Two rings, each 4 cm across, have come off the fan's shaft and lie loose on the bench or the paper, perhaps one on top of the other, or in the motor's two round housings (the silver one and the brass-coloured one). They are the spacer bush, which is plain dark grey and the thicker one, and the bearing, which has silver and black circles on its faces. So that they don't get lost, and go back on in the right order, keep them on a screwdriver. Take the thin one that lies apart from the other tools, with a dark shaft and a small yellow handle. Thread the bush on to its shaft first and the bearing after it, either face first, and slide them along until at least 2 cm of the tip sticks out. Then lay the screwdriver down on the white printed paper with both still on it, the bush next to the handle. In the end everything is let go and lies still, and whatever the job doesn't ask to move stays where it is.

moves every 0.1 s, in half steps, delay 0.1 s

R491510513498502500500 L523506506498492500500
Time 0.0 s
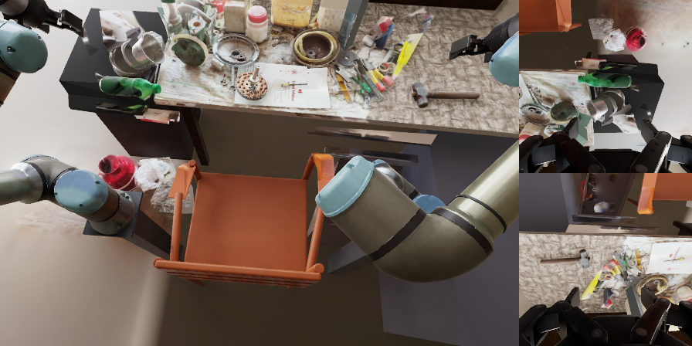C566 R634645402501588548400499505088 L370647422502589546400498507087

R480520526496504500500 L547512512496484500500
R463540547494508500500 L590522523492472501494
R454550560492512501500 L612528528490464499494
R442564575490514501494 L637534534488458499490
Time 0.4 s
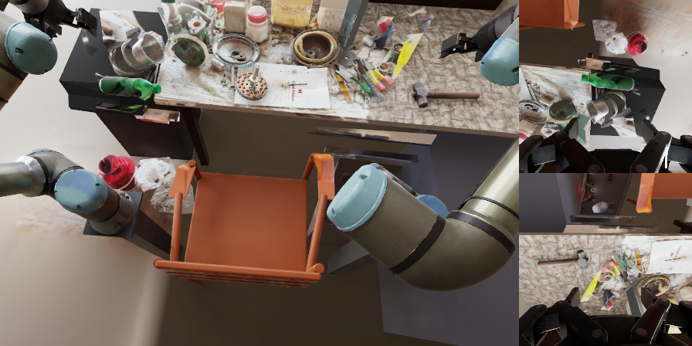C566 R630649407502589545400499508088 L380650425496590543400498496084

R438568581488514501494 L641536533488454497495
R434572583488514501492 L645536537488454497492
R434570583488516503500 L643536535488452495495
R434568583488516503495 L645536535488454495491
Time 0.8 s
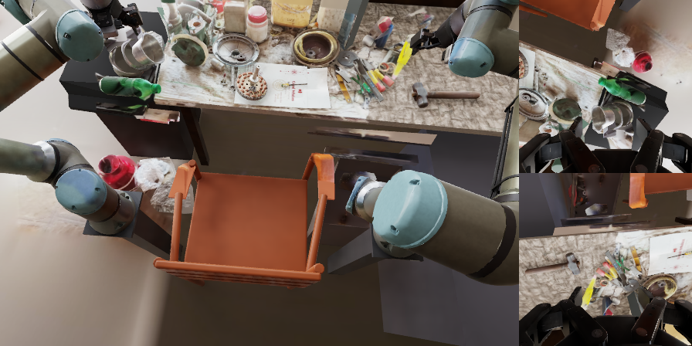C566 R619661422506592539401499517081 L405656431487593534405498468075

R434568585488516503500 L645536533490454495495
R434570585488514501495 L647536535490454495491
R434568585488516503500 L645538535489454493500
R434570585488516503495 L647538535489454491492
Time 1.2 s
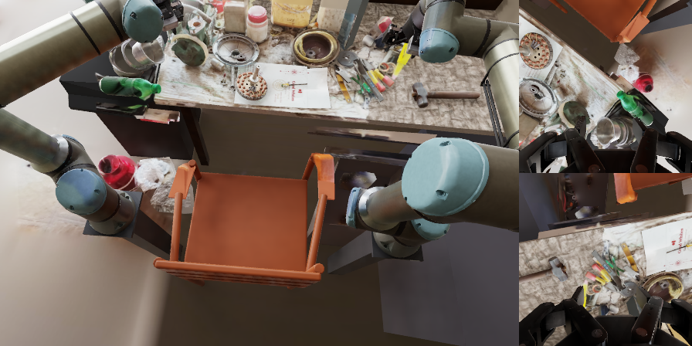C566 R607674437508595531404499527076 L431662437482596523418499442066

R434568585488516503500 L645540533491454491500
R434570585488514503495 L645546535491454491492
R434568583488514505500 L641552533491454491495
R434570583488516505495 L639562534493456490492
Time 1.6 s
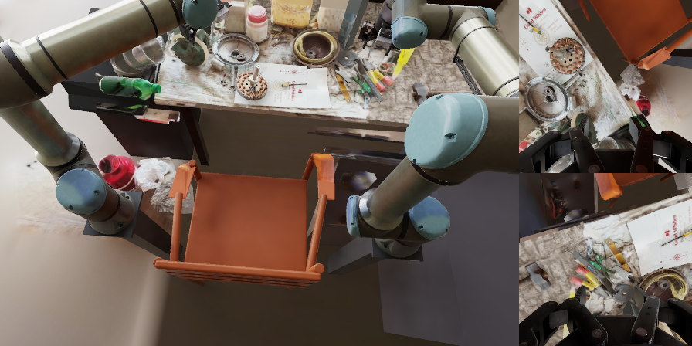C566 R595686452508597523407499536071 L457670443483598512438499421058

R434570583488516505500 L637568532495456490500
R434570585488516503495 L631580532495458490492
R434570583490514505500 L627584530495460490500
R432572585490514505495 L621594529495462490493
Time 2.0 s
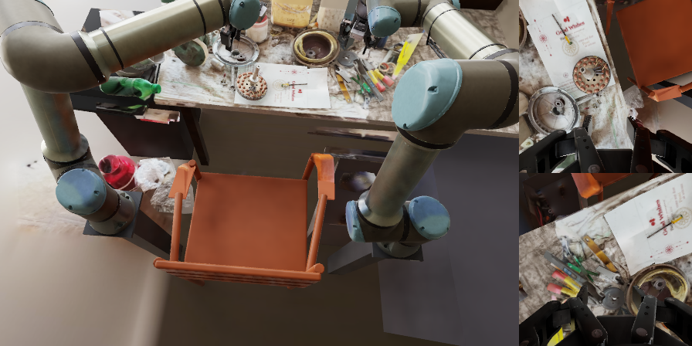C566 R584698467507599515411500545066 L481682449487599505462499408050

R434572583490514507500 L618600527497464490500
R432572585488516505495 L610608526499466490494
R432570583488516507500 L608612524499466490500
R432572583488516507495 L602616524499468492494
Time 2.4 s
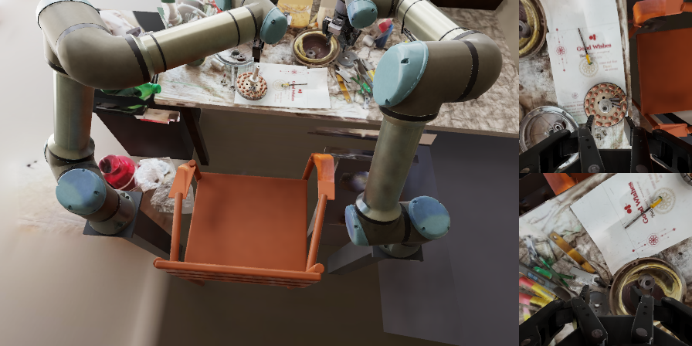C566 R572711482505600509415500553061 L501700454492600501483500401043

R434572581490514507500 L602618524499468492500
R440566575490514505495 L596610523499470492495
R447558566492512505500 L590602521499472492500
R460542549494508504500 L569578517500478494500
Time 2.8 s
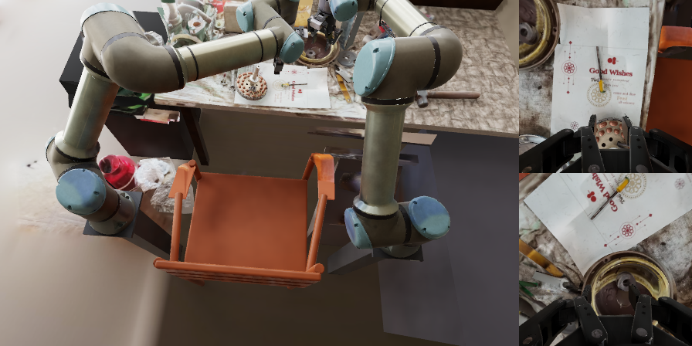C566 R561723496502600502420500560056 L519720459498600500503500400038

R471532534496506504500 L549560510500484496500
R485516515 L524528504500492498500
R494508506 L512514501
hold
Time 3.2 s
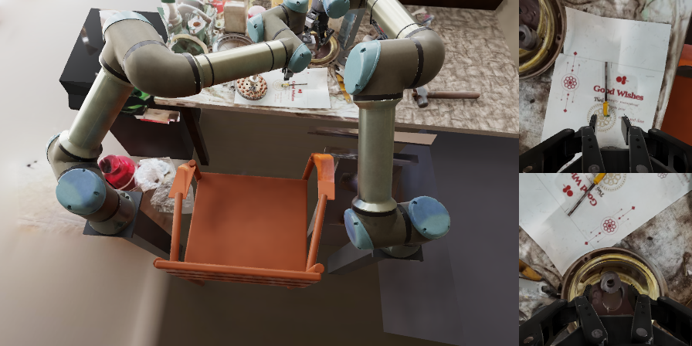C566 R556728502500600500423500563055 L527729461500600500512500401037

hold
hold
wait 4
R498528504500492500500 L500526502
R499554508500484500500 L502552504500496500500
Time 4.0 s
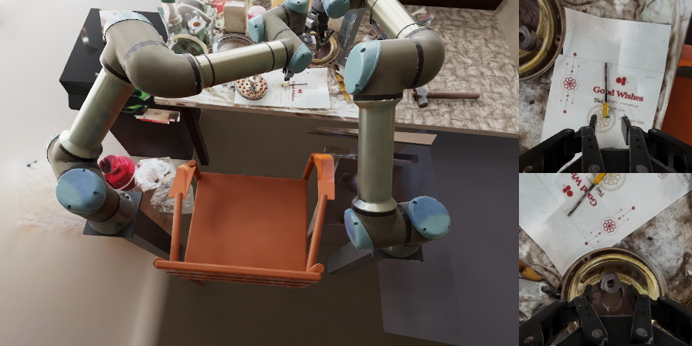C566 R556728502500600500422500563055 L527729461500600500512500401037

R499574508500484500500 L502572506
R500574504500490498500 L500570504
R500556500 L498552502
R500538500 L498534500
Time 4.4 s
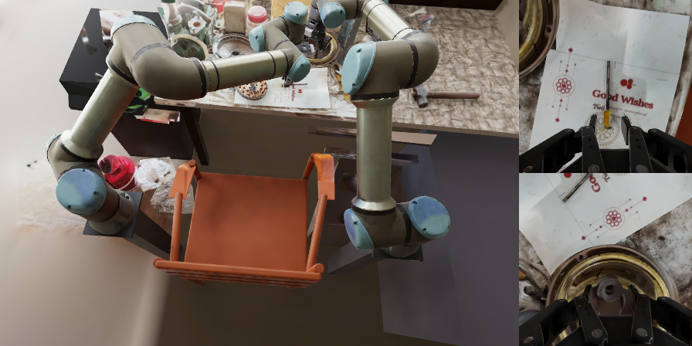C566 R556739503500600500418500557055 L528741461500600500514500401037

R500516498498498500460 L498516502500498500463
R500510498498500500460 L498508502500498500463
R502504498500500500460 L498502502500498500463
R502502500500500500460 L500500500500500500477
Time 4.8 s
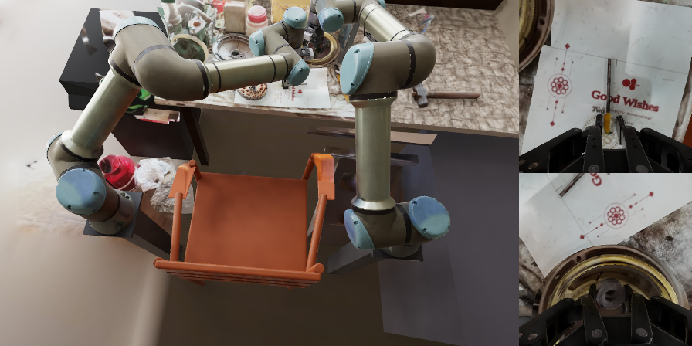C566 R556743503500600500417500556043 L528744461500600500514500401017

R502502500500500500460 L500500500500500500487
R502502498498500500460 L500500500500500500487
L500500500500500500487
hold
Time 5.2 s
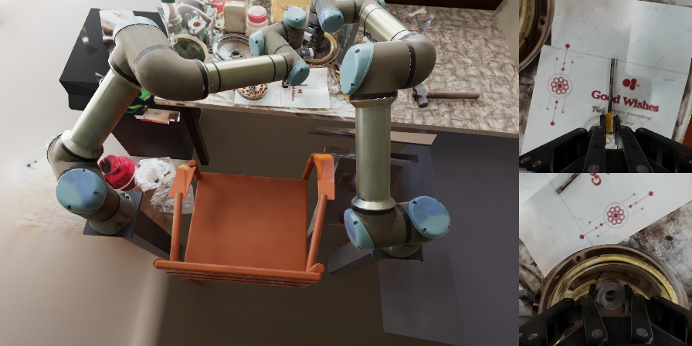C566 R556743503500600500417500556043 L527744461500600500514500401012

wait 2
R502476500 L500482500
R500450500 L500464502502498498490
R496404496502490504490 L504442502503490486490
R489372493506478506490 L508428503506480473490
R480386479509454515490 L510446505509470461490
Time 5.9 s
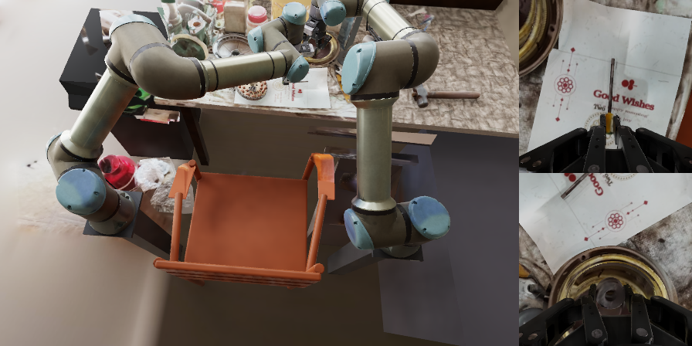C566 R556733503499600499416500554043 L528738461504600501518500402012

R476416472511436519490 L513464507513464457490
R469442464510424525490 L513482507516460453490
R469444466508424525490 L513480507518460452490
R469446464502424526490 L513480507523460454490
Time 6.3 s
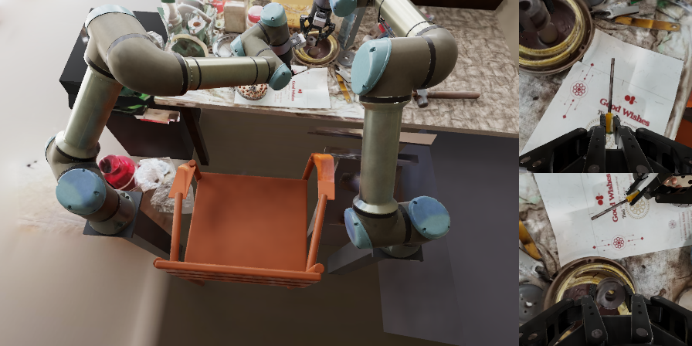C566 R551719497486599502403486517043 L530733462529595512539500408012

R469448462500424526490 L513480507525462456490
R469446462496424524490 L513480507529460458490
R471446464496426524490 L511482507529460460490
R471446464492424523490 L512480505533460463490
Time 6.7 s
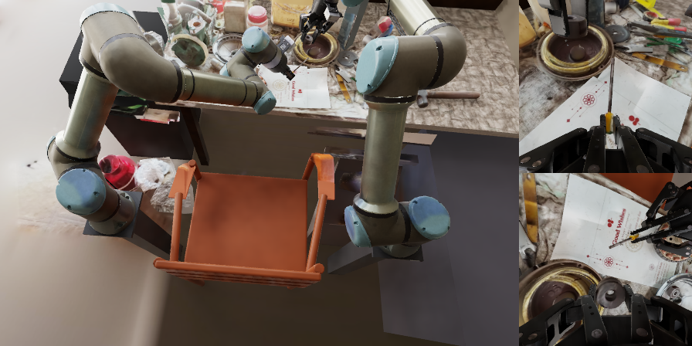C566 R545710490472595490409470472043 L532730464547580536561500421012

R471454462490424523490 L510486505533462465490
R471454464485428519490 L508490505532466471490
R473458466485434517490 L506492506528470474490
R480468473489450511490 L504494504521478482490
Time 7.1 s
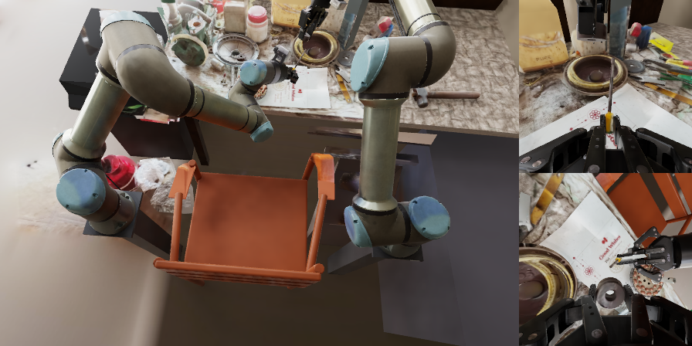C566 R541702484469590469435456438043 L534727465551560562577500437012

R487478481493464509490 L502496502517484487490
R493490490496482504490 L500498500508492495490
R496496498498492502490
hold
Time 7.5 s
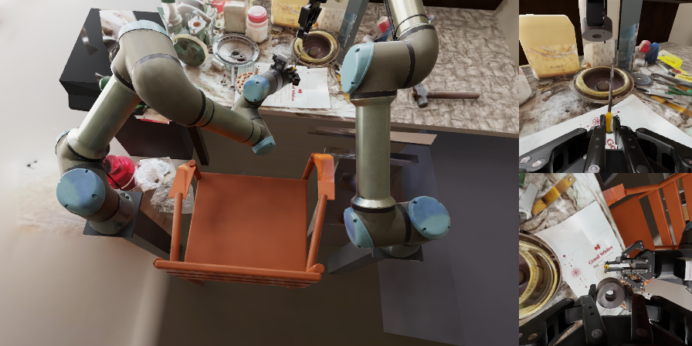C566 R539698481472586458451450429043 L534727466548550572583500444012

L502496500
L502496500
L502496500
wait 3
R515510491501504508490
R529520482499508516490
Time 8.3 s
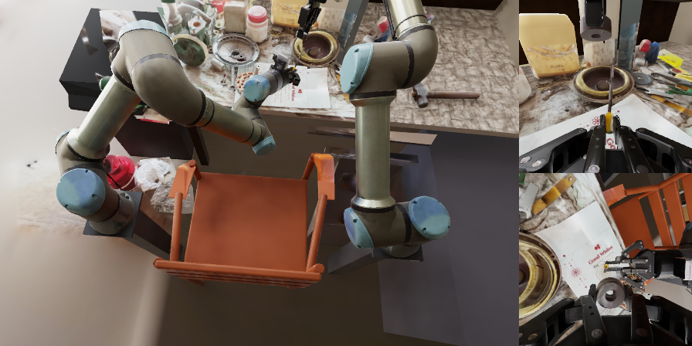C566 R538699481472586458451450429043 L535727466548550572583500444012

R530526476497510518490
R519522481499506514490
R503524484501504508490
R497522484
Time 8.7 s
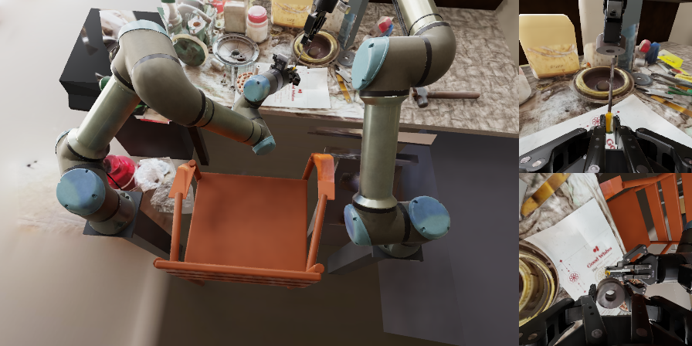C566 R542704477462583459453445431043 L535726466548550572583500444012

R487530483
R482538477
R476550472
R473554468
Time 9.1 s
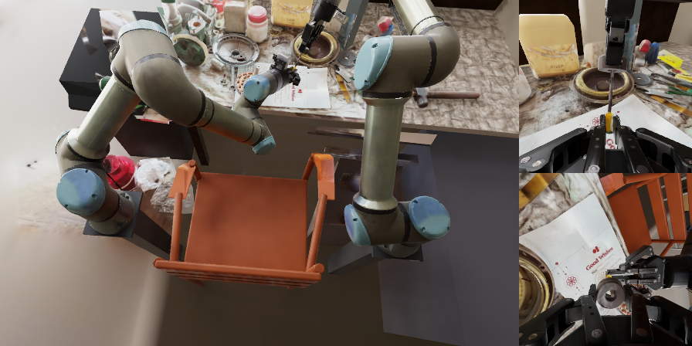C566 R540710474461583460453444431043 L535726466548550572583500444012

R476552470
R478546474
R487524485
R493508492
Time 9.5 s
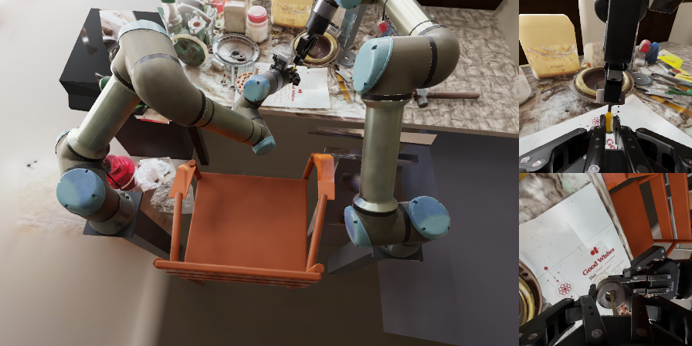C566 R536719469461583460453444431043 L535726466548550572583500444012

R500496500
hold
hold
hold
R500498500500500500518
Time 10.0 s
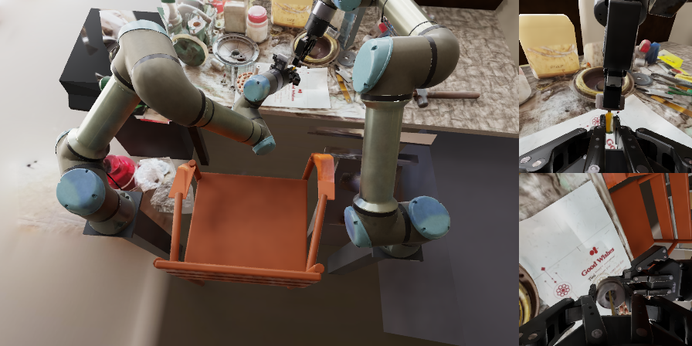C566 R536720468461583460453444431043 L535726466548550572583500444012

R500498498500498500518
R500500500500498500518
R500500500500500500515
hold
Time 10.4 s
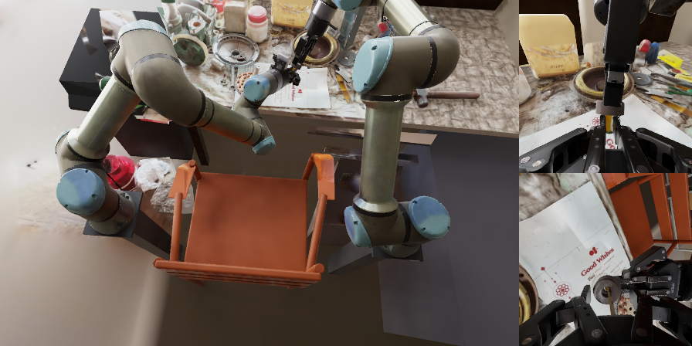C566 R536719468461583460454444431060 L535726466548550572583500444012

hold
hold
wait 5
R495482518
R491464535
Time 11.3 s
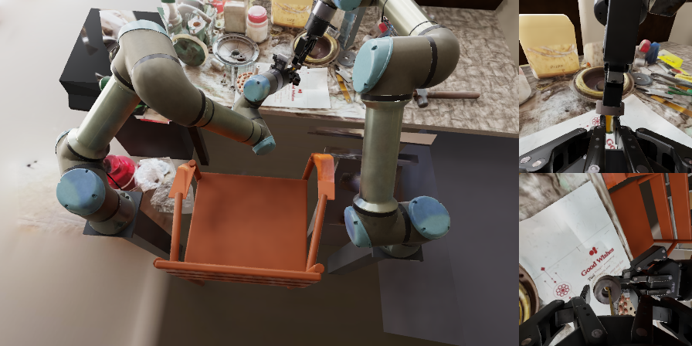C566 R536719468461583460453444431060 L535726466548550572583500444012

R458464557504500496500
R428480560508500493500
R390508561519500487500
R376526554527500484500
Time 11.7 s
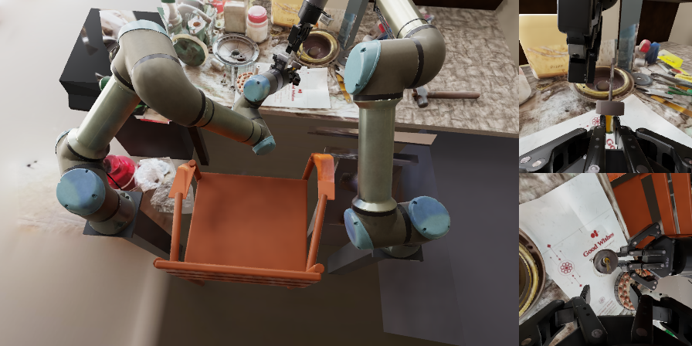C566 R528714478463585463452448429060 L535726466548550572583500444012

R357540551535502479500
R354540553535502479500
R357540551533502479495
R363538549531502482494
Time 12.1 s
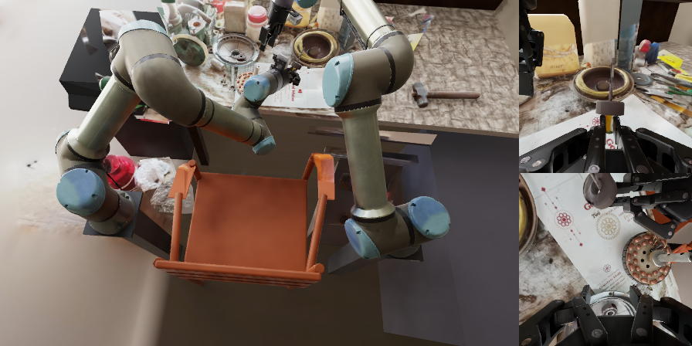C566 R503719488473595482446470422060 L535726466548550572583500444012

R396530536525502486494
R422524528519502489500
R465516513508500493500
R484510505
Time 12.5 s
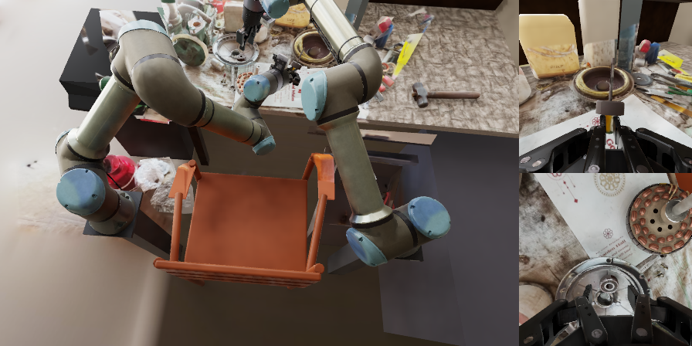C566 R485723494481598497443486419054 L535726466548550572583500444012

R502506498
R500504500
R500504500
R500504500
R500506500
R500506500
hold
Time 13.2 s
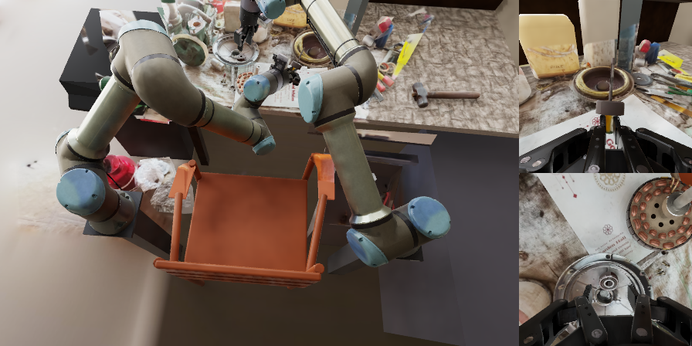C566 R484724495482598497443487419054 L535726466548550572583500444012

hold
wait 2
R490524501504508500500
R482548501506516500500
R478566502508516499500
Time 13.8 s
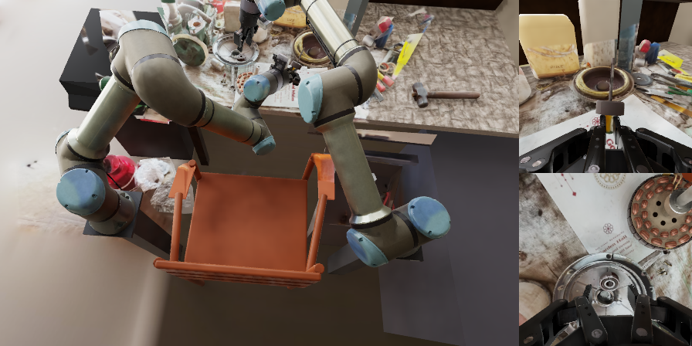C566 R483727495482598498441488420054 L535726466548550572583500444012

R480558504506510500500
R488544501
R492532501
R498516498500502500460
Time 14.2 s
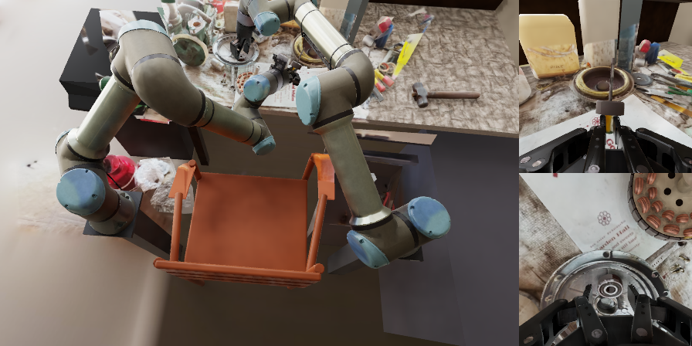C566 R480737495482598502436490423054 L535726466548550572583500444012

R498508500500502500460
R500500498500500500460
R498494500500500500460
R500498498500500500460
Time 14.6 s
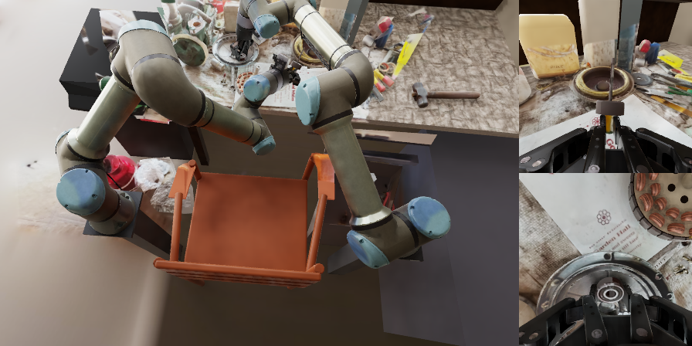C566 R480739495483598502436490424040 L535726466548550572583500444012

R498498500500500500460
hold
R498494500
hold
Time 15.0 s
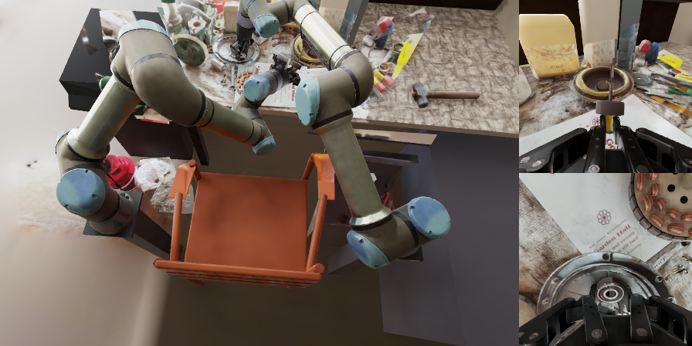C566 R480738495483598502436490424040 L535726466548550572583500444012

R504474498
R508446497
R528400496500500504490
R544374495499502508490
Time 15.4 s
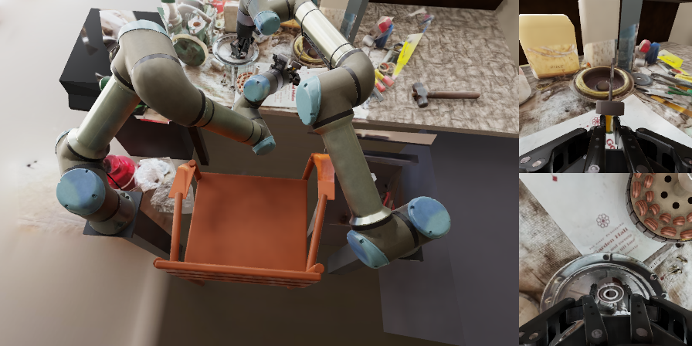C566 R481734495483598501436490424040 L535726466548550572583500444012

R581372484495502516490
R604388476492502525490
R628404468490502531490
R632410470488502533490
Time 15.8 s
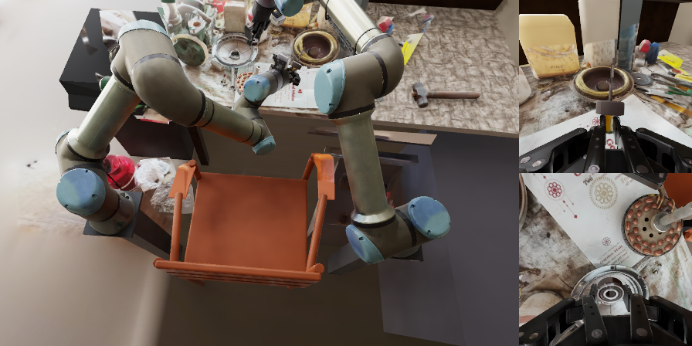C566 R496714492472596498437480425040 L535726466548550572583500444012

R640430467489500535490
R644444467491498537490
R640464465491498535490
R634474468492498533490
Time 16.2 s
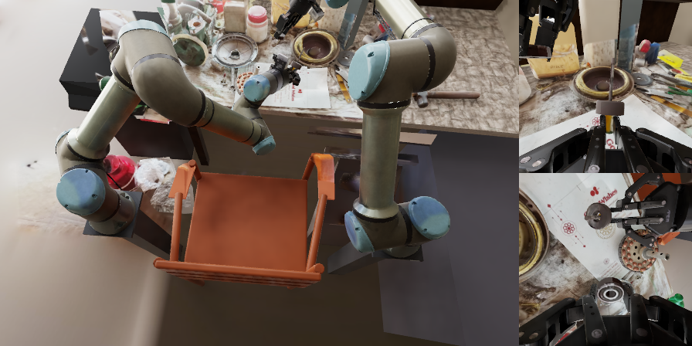C566 R521702486452587491444461427040 L535726466548550572583500444012

R602486474494498525490
R577490480498498520490
R535492491499500510490
R518494495
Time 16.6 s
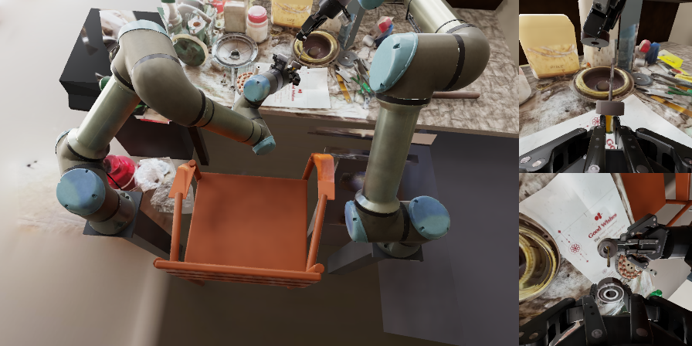C566 R538700482439578487451450428040 L535726466548550572583500444012

R500494498
R498496498
R498496500
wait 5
R511506487496498500490
R522516474490496501490
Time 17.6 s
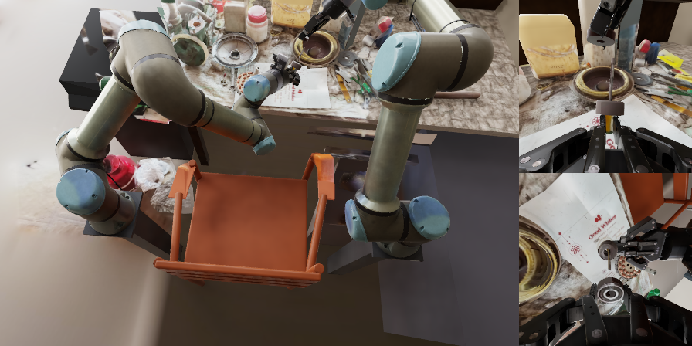C566 R539700481438578487451450429040 L535726466548550572583500444012

R520524472490496501490
R506526479494498500490
R495530484
R491530485
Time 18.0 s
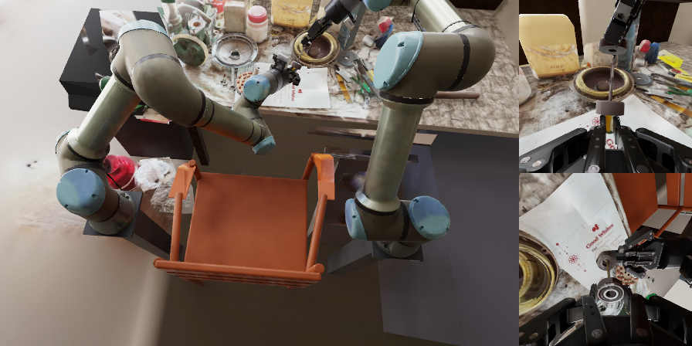C566 R542703477438577483453446430040 L535726466548550572583500444012

R484540479
R478550474
R476554472
R478546476
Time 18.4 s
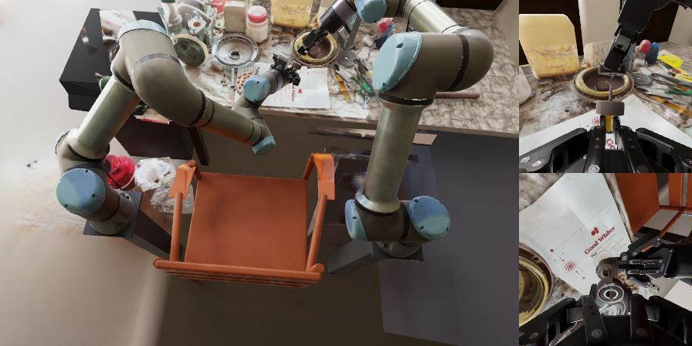C566 R539711473438577482453446430040 L535726466548550572583500444012

R489526485
R495512492
hold
hold
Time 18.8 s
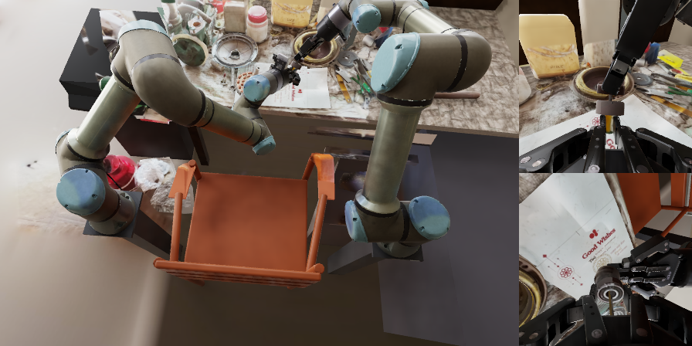C566 R537716471438577482453446430040 L535726466548550572583500444012

R500502500500500500521
R500502500500500500521
R500502500500500500521
R500502498500500500516
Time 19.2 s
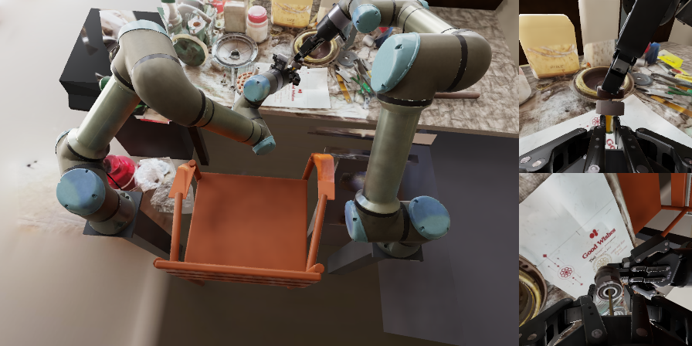C566 R537716471438577483453446430051 L535726466548550572583500444012

hold
hold
hold
hold
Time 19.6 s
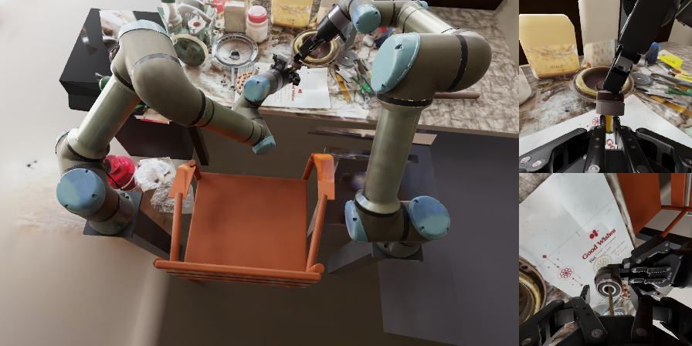C566 R537716471438577482453446430061 L535726466548550572583500444012

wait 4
R514484503
R528470504
R560458495500502496500
R581460484499502490500
R607454484496506468500 L498502496488500507490
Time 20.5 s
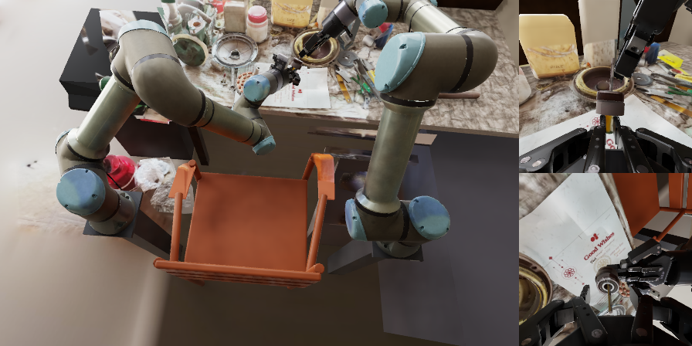C566 R543711470439577483452447430061 L535726466548550572583500444012

R620448491492508450500 L497502490477500516490
R616446497492508442500 L497502482456500529490
R606450496494506446500 L498500478447500536490
R578464498495502460500 L496500476443500538490
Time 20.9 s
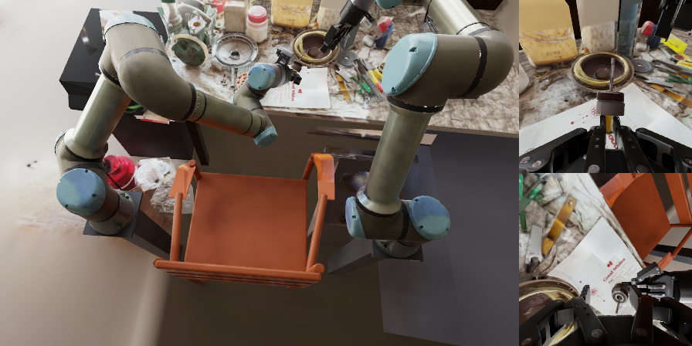C566 R563702468462591481436460435061 L534728463541568561583501444012

R556472500496502470500 L496500478446500534490
R526486500497500486500 L495504482454500530490
R510498499500500494500 L497506486460500525490
L497532488466500525490
